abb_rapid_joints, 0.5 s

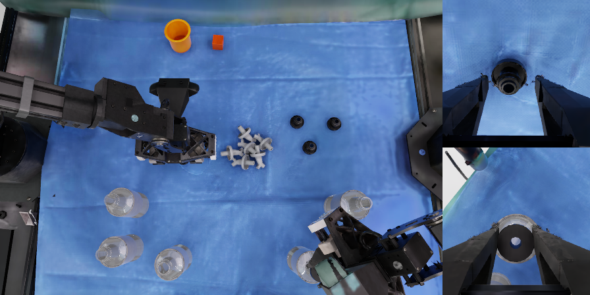R joints 30 -7 33 5 31 -4, -216 -127 161, -30 47 -83, 85 53 0, 26. L joints 1 12 29 -1 47 -90, 0 113 24, 0 0 -100, 1 -100 0, 37. Camera -142 5 680, 24 4 -97, 1 -100 -4
T_ROB_R: MoveAbsJ [30.0,-6.9,33.2,4.5,31.1,-3.5], vmax, fine, tool0;
T_ROB_R: g_MoveTo 25.6;
T_ROB_L: MoveAbsJ [0.5,12.5,29.2,-0.7,46.7,-89.6], vmax, fine, tool0;
T_ROB_L: g_MoveTo 37.1;

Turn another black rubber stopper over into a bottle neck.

T_ROB_R: MoveAbsJ [29.8,-6.8,33.0,4.8,31.8,-4.3], vmax, fine, tool0;
T_ROB_R: g_MoveTo 43.1;
T_ROB_L: MoveAbsJ [0.5,12.9,29.1,-0.7,47.1,-89.6], vmax, fine, tool0;
T_ROB_L: g_MoveTo 0.0;
